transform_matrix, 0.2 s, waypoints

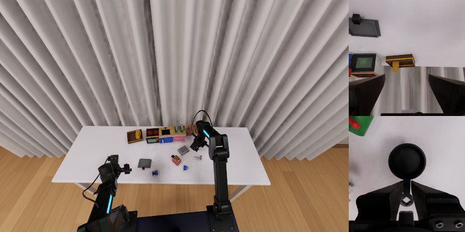R 455 -235 49, 2 -2 -100, -76 -65 0, 11. L 284 312 154, 77 1 -64, -1 100 0, 68. Camera -112 -5 1016, 68 -4 -73, -6 -100 0
right matrix: 0.651 -0.759 0.018 0.455 -0.759 -0.651 -0.024 -0.235 0.030 0.002 -1.000 0.049; gripper: 0.011
left matrix: -0.640 -0.014 0.768 0.284 -0.006 1.000 0.013 0.312 -0.768 0.004 -0.640 0.154; gripper: 0.068

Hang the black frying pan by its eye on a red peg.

right matrix: 0.644 -0.765 0.024 0.455 -0.765 -0.644 -0.022 -0.235 0.033 -0.004 -0.999 0.051; gripper: 0.000
left gripper: 0.069
